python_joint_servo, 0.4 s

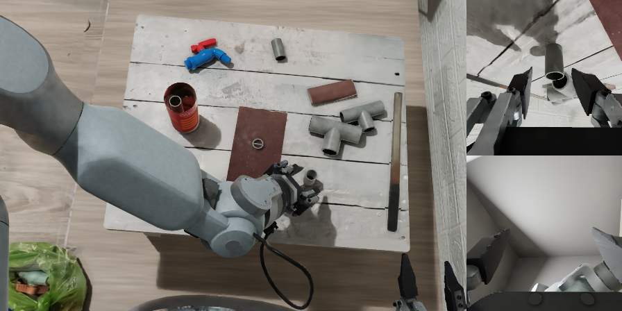R joints -130 65 39 121 113 -19 -56, 238 -245 522, 92 27 28, 19 33 -93, 85. L joints 151 77 -78 -110 68 5 44, 397 -112 300, 45 -45 -77, 71 71 0, 42. Camera 129 -3 1239, 30 3 -95, 11 -99 0
right.servo_j([-2.270, 1.135, 0.673, 2.111, 1.972, -0.335, -0.977])
right.gripper.move(0.085)
left.servo_j([2.635, 1.339, -1.365, -1.921, 1.184, 0.093, 0.762])
left.gripper.move(0.042)

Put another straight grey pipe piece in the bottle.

left.servo_j([2.680, 1.336, -1.383, -1.880, 1.214, 0.072, 0.760])
left.gripper.move(0.043)
